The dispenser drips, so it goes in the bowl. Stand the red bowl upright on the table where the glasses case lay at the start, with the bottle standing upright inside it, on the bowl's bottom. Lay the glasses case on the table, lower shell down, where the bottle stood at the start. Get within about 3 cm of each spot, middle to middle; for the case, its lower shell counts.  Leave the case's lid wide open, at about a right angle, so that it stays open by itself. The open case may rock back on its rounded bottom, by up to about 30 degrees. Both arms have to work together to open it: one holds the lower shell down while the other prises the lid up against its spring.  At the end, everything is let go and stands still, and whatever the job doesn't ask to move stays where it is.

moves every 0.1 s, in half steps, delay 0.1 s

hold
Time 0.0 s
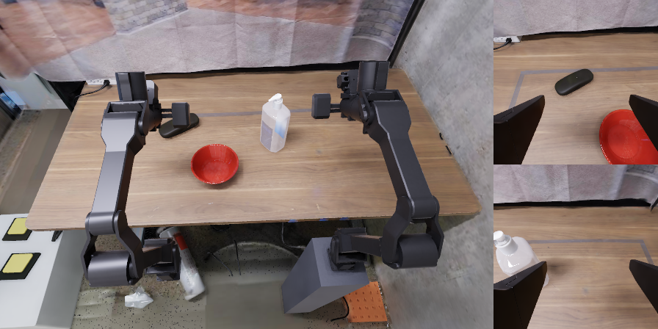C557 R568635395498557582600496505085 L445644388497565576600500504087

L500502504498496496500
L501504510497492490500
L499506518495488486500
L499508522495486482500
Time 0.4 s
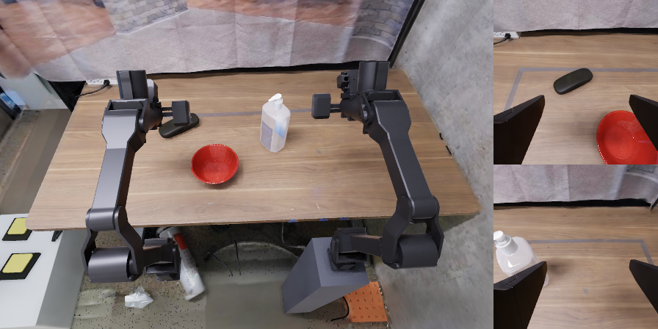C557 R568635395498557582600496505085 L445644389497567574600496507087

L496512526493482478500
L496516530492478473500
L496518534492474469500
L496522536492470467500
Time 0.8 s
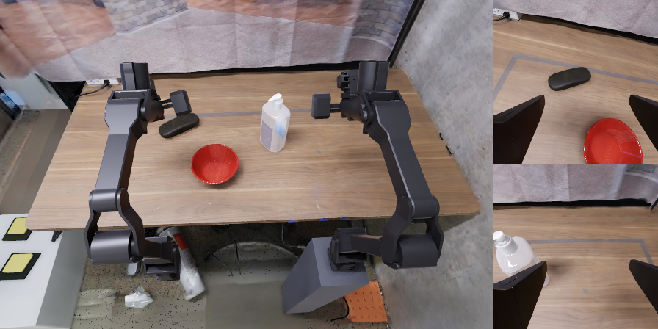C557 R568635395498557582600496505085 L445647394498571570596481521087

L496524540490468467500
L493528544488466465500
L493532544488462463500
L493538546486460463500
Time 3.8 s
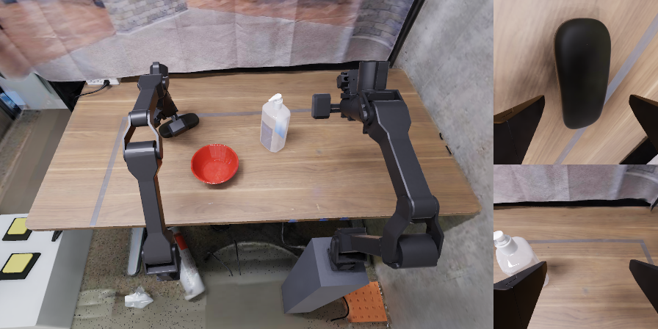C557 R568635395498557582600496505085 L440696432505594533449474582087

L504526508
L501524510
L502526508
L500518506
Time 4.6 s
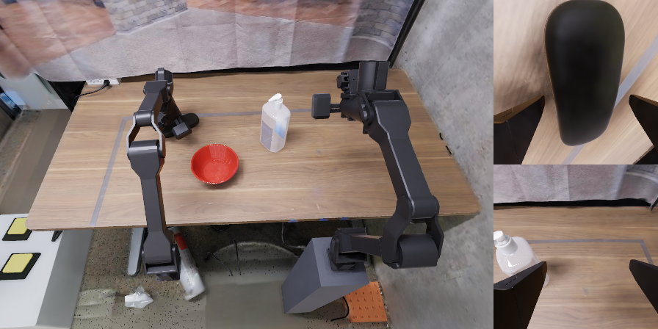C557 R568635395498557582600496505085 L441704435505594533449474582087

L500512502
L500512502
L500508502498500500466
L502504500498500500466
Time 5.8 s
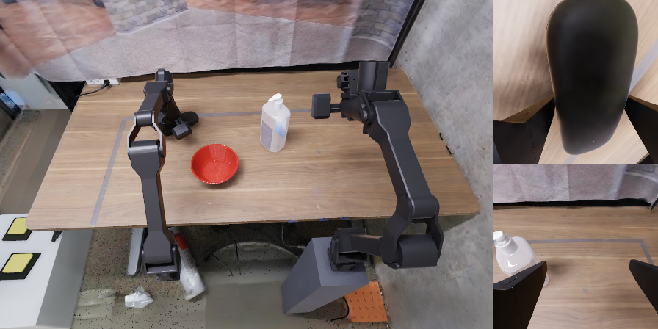C557 R568635395498557582600496505085 L441704436505594533449474582065

L500482498
L498490500
hold
hold
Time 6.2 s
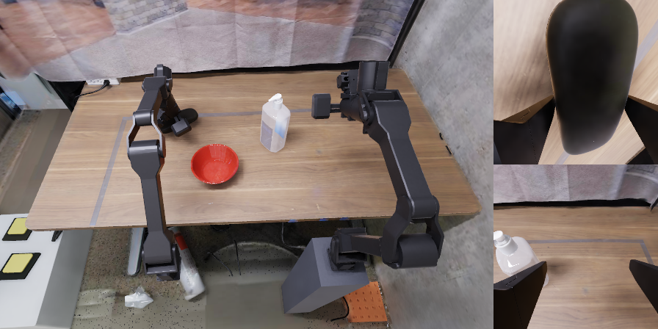C557 R568635395498557582600496505085 L441701436505594533448474582065

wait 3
L504502500500504502490
L516502499498512502490
L536502496496526502490
L554504493496540502490
L567504492496550502490
L577502490498558504490
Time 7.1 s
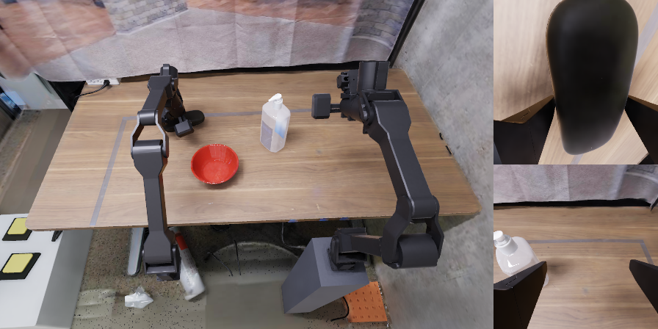C557 R568635395498557582600496505085 L449701434510595530466475591065

L585502483498564504490
L587502479498568502490
L589500477498568500490
L588502475500568500490
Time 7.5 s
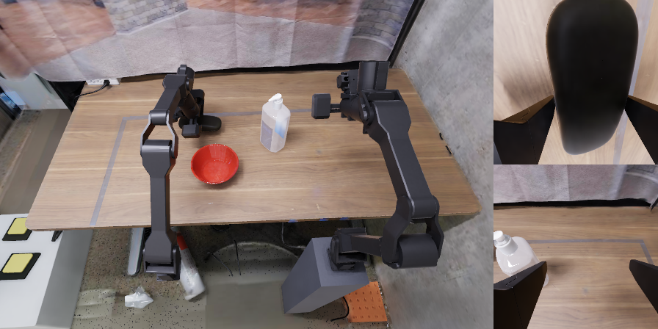C557 R568635395498557582600496505085 L467701429521596521509477597065

L582500473500566500490
L576500470500560498490
L566498474502552498490
L553498477502544496490
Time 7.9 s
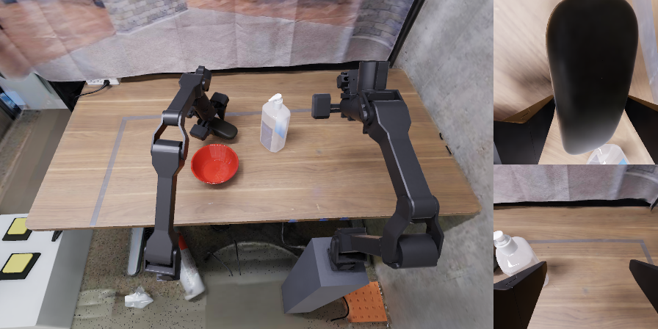C557 R568635395498557582600496505085 L483701422529595510549476584065

L539498482502534498490
L525498489502520498490
L510500497502508500490
hold
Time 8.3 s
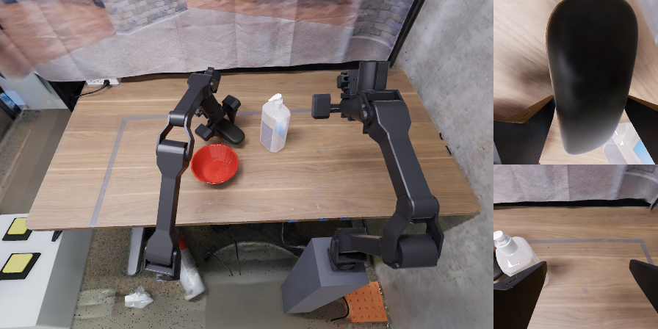C557 R568635395498557582600496505085 L490701419532594506565474572065

hold
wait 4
L500510500
L498518500
L498526502
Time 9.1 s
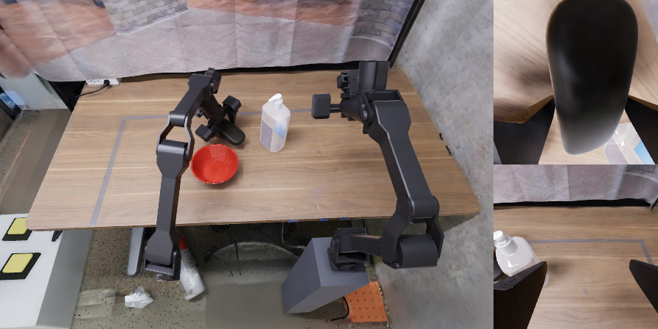C557 R568635395498557582600496505085 L490702418532594506565474571065

L500526500
L500520500
L502514498
L500508500498498500517
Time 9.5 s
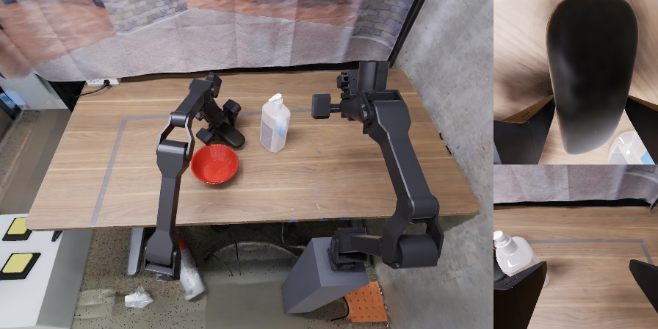C557 R568635395498557582600496505085 L490706419532594506565474571065

L500502500498500500517
L500500500500500500513
hold
hold
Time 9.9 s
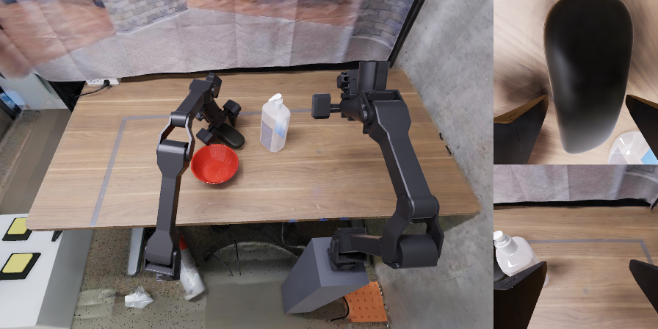C557 R568635395498557582600496505085 L490706419532594505565474572079

hold
hold
L496490500
L492478498
L490470499
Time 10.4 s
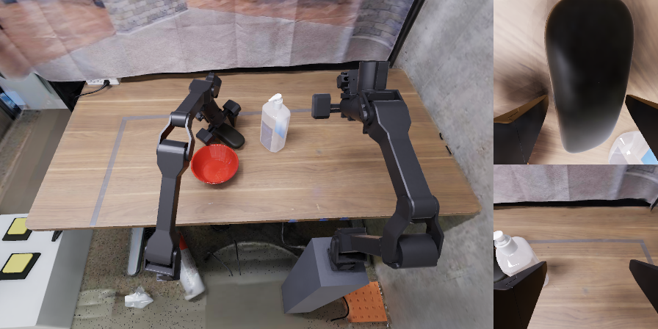C557 R568635395498557582600496505085 L489705418532595505565474572079

L490470497
L492470498
L494472498
L496470498
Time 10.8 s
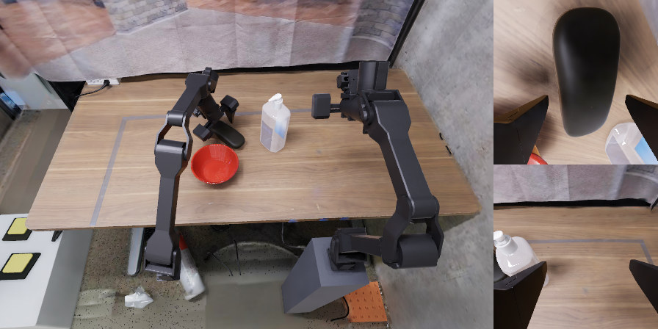C557 R568635395498557582600496505085 L488700418532595505565474572079

L496470498
L496480498
L498494500
hold
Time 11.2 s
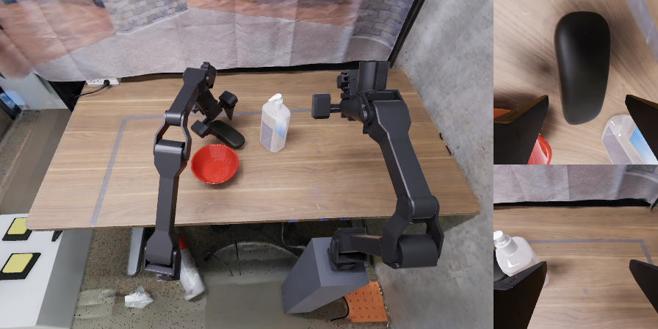C557 R568635395498557582600496505085 L487695418532594505565474572079

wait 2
L498500500
L496494496
L489488487502500500500
L481480481504500498500
L475478477506500498500
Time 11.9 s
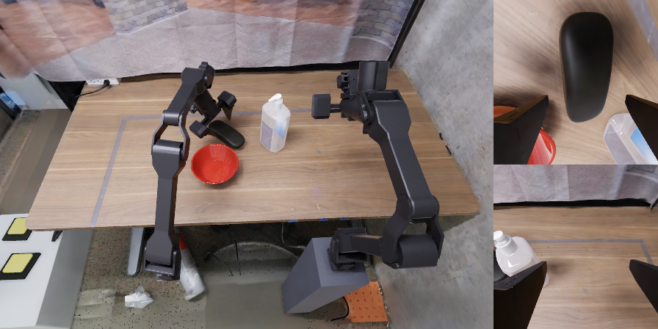C557 R568635395498557582600496505085 L486693416532594506565473572079

L472476468506502498500
L468476460506502498500
L467476452508502498500
L465478444510500499500
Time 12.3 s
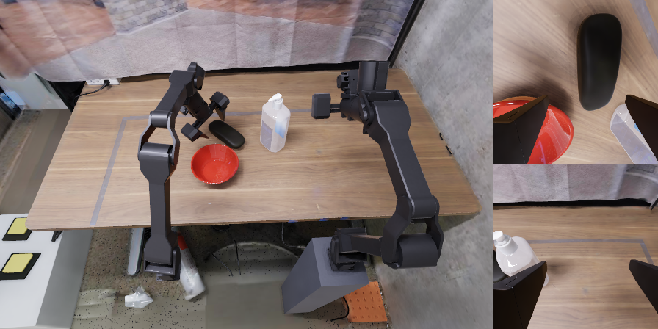C557 R568635395498557582600496505085 L480688409534594510565469570079

L466482436510502499500
L466490430510502499500
L466494426510502501500
L468502424510502501500
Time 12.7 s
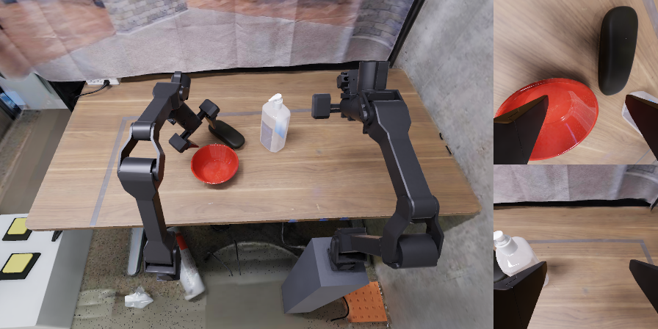C557 R568635395498557582600496505085 L473685396535592516565464567079

L472510422510502501500
L476516423508500500500
L480518427508500500500
L484520431508502500500
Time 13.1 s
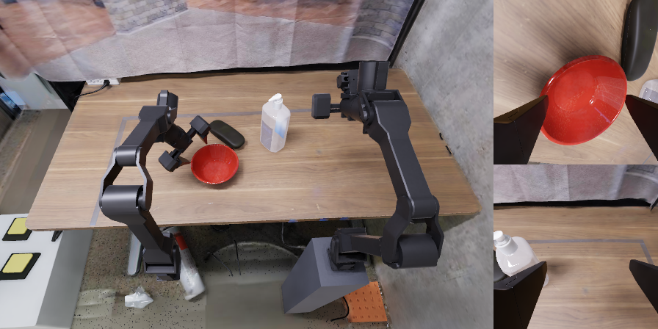C557 R568635395498557582600496505085 L468687381535591522566460564079

L486522437508502500500
L489522445506500500500
L493522455506500500500
L494516470
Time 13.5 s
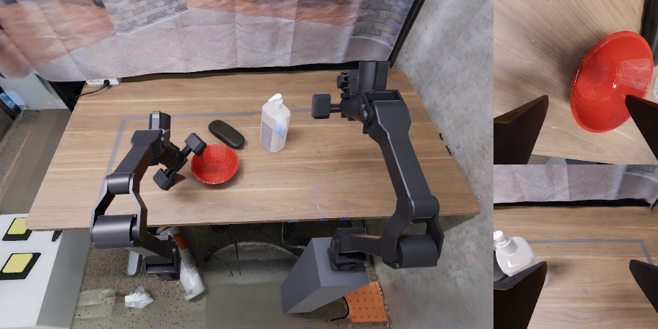C557 R568635395498557582600496505085 L465691369535590526566457561079

L497510482
L498502494
hold
hold
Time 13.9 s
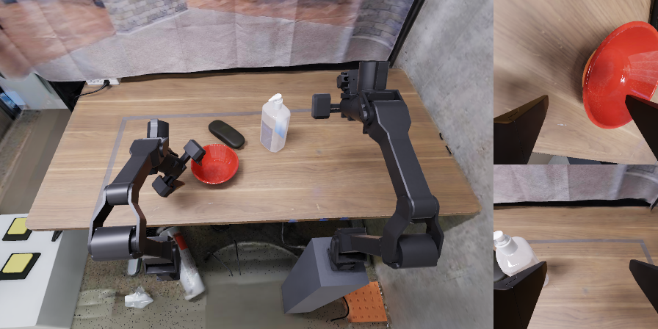C557 R568635395498557582600496505085 L465693366535590527566456561079

hold
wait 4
L504508502500500500461
L508516506500500500461
L510522507500502500475
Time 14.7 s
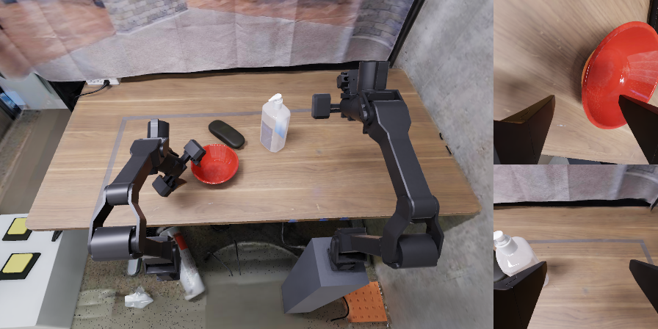C557 R568635395498557582600496505085 L465693366535590527567456560055

L510522507
L508522504500500500510
L508522504
L504514504
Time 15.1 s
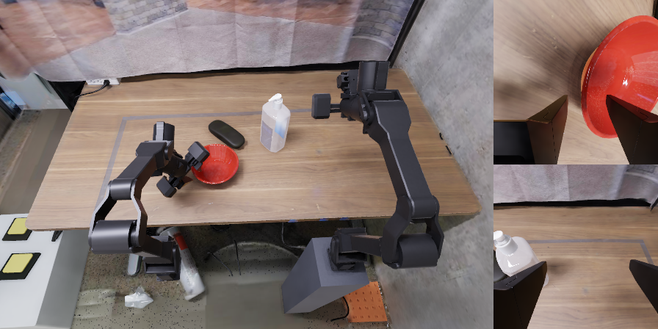C557 R568635395498557582600496505085 L467697368535589528567455559039

L504514504
L504518502
L506516502
L504512504
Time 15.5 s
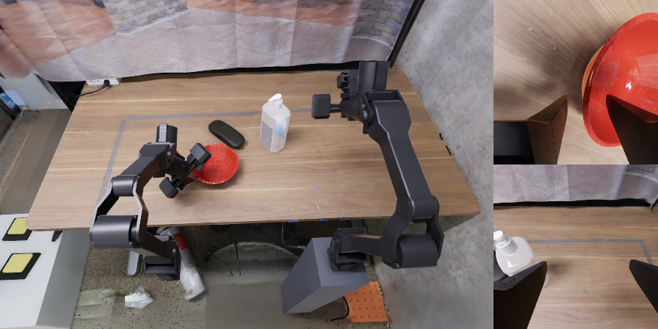C557 R568635395498557582600496505085 L468700369535589528567455559039

L504512502
L502508500498502500461
L500504498498502502461
L500502498498500500476
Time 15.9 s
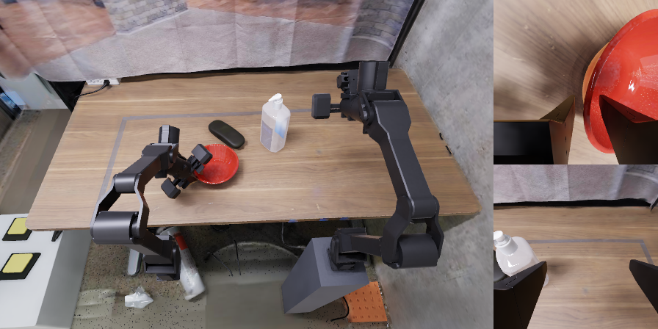C557 R568635395498557582600496505085 L468702369535590527567456559015

hold
hold
hold
hold
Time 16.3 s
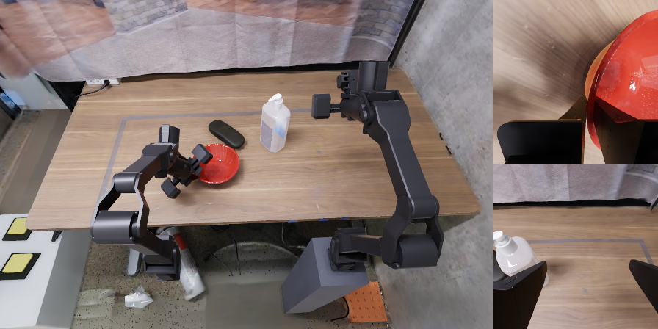C557 R568635395498557582600496505085 L469702369535590527567456559004

L500488500
L500478500
L500470502502498500498
L500470500
L500482500
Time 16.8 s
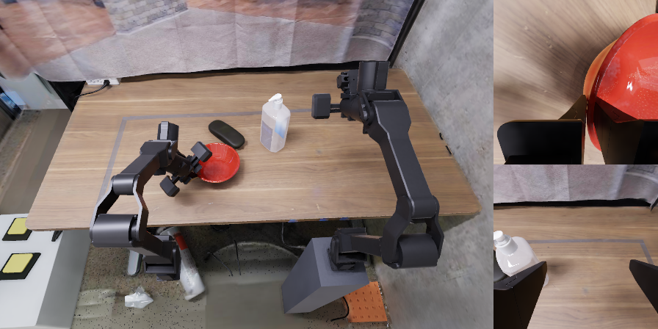C557 R568635395498557582600496505085 L468698369535590527567456559004

L500494500
hold
hold
L495496512500496500498
L482490541500484502498
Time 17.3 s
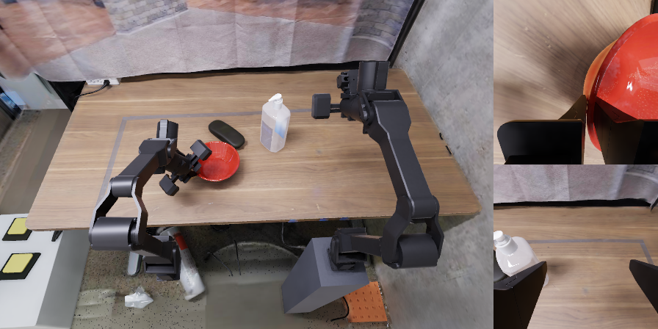C557 R568635395498557582600496505085 L468696369535590527567456560004

L463484580500468502498
L443482613500456500498
L426488630500448500498
L416492635500444500498
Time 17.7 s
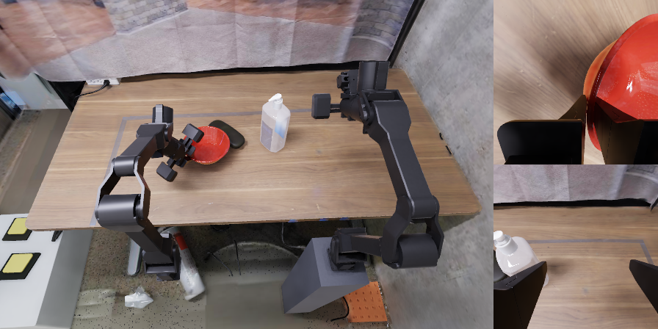C557 R568635395498557582600496505085 L460694387527590534552457574004

L410502629502444498498
L413506611504450498498
L429510584502460498498
L455508551502476498498
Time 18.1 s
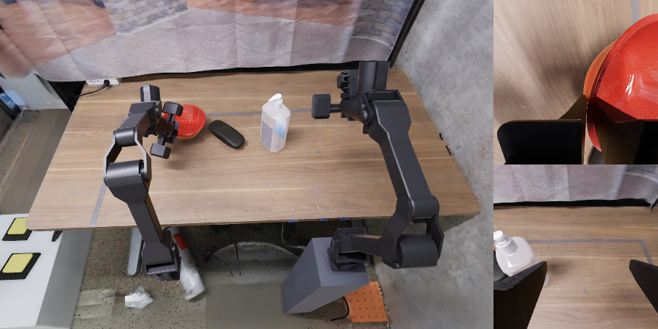C557 R568635395498557582600496505085 L443695412513590542522456587003

L481502521502490500498
L496500504
hold
hold
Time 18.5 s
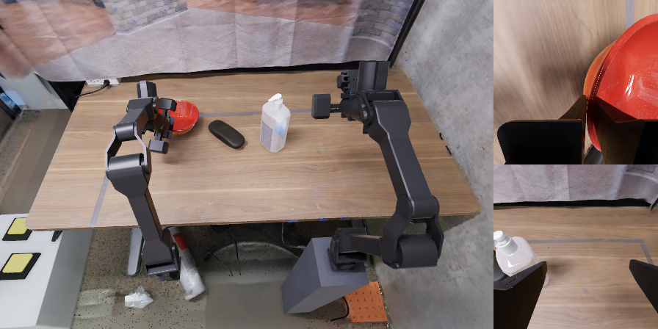C557 R568635395498557582600496505085 L439696417510590543515456589003

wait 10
L502510500
L500520500
L500526500
L500528500
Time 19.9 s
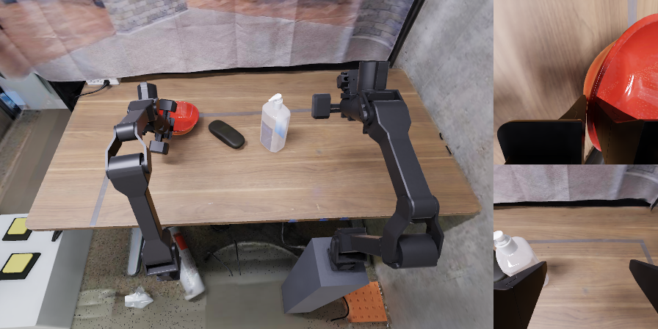C557 R568635395498557582600496505085 L439698417510590543515456588003

L500518500
L500514500
L500508500498500500523
L500504500498500500523
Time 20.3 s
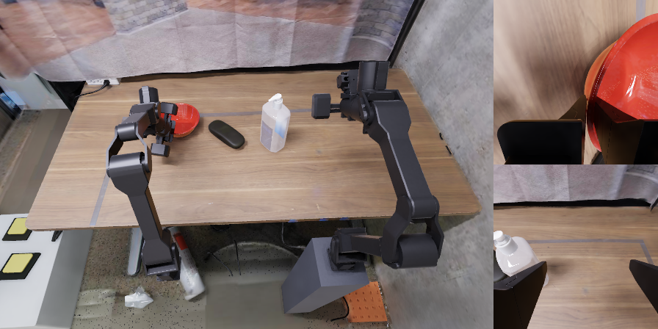C557 R568635395498557582600496505085 L439702417510589543515455588005

L500502498500500500519
hold
hold
hold
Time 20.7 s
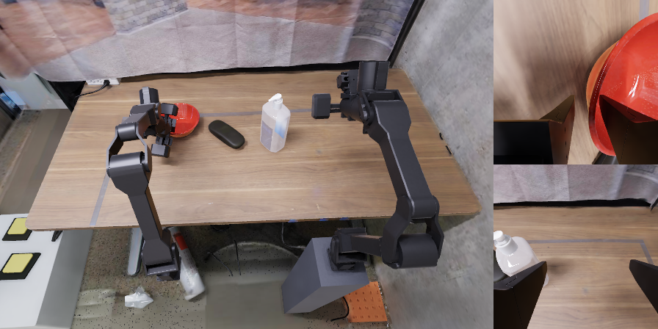C557 R568635395498557582600496505085 L439702417510590543515456588025

hold
hold
L498490496500500500540
L499478490500500500540
L499472490500500500540
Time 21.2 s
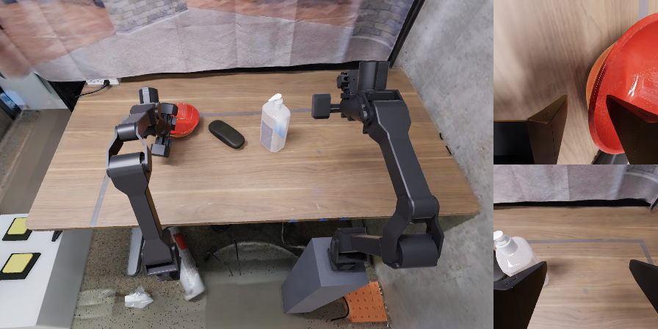C557 R568635395498557582600496505085 L439701416510590543515456589050

L499472490500500500519
L499474490500500500506
L499474490
L499472490
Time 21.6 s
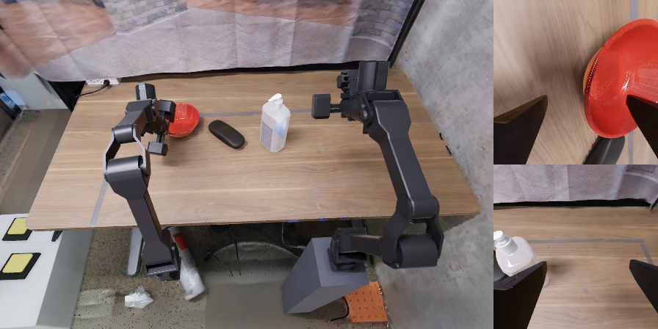C557 R568635395498557582600496505085 L438696414510590543515456589081

L499472490
L500470492
L500470494
L500472498
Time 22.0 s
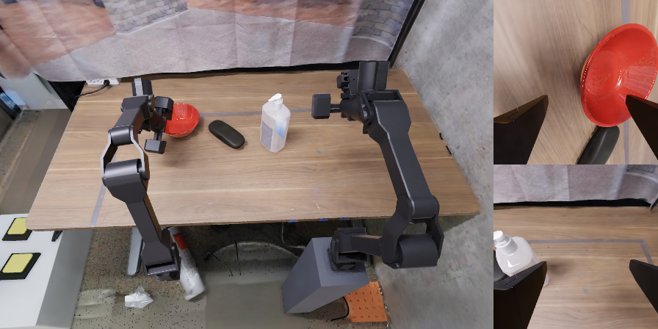C557 R568635395498557582600496505085 L438690413510590543515456589080

L500472502
L502482502
L502492502
hold
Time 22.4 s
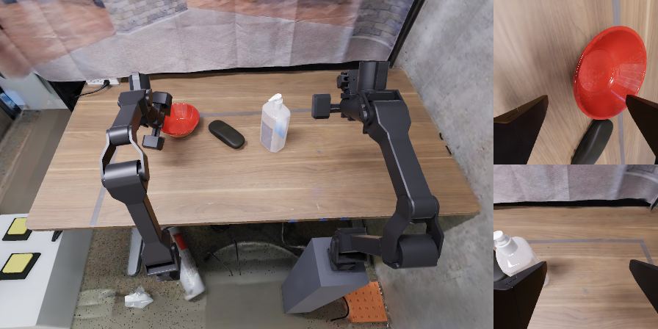C557 R568635395498557582600496505085 L438685413510590543515456589080

hold
L504500502500504500500
L516498509506510504500
L531496516514520509500
L549494521519530515500
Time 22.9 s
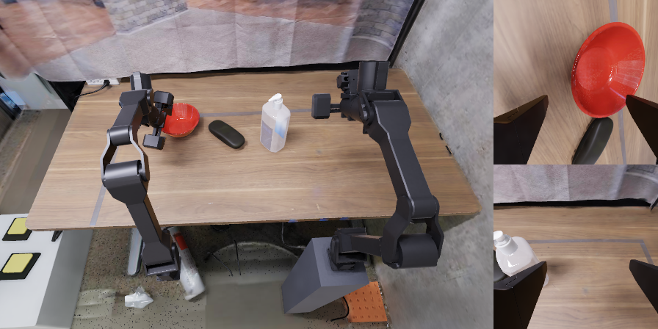C557 R568635395498557582600496505085 L440685414511589545519454587080

L563490526523538519500
L577484526529546526500
L591482523534550528500
L601478518540554530500
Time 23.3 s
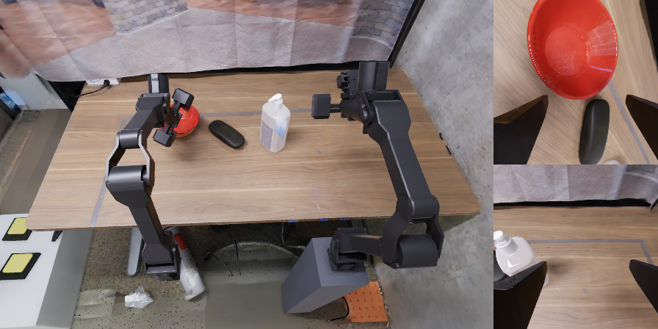C557 R568635395498557582600496505085 L453683418513581557549445568080

L612472511544556533500
L618466501546556535500
L621460489550554535500
L619458479552552533500
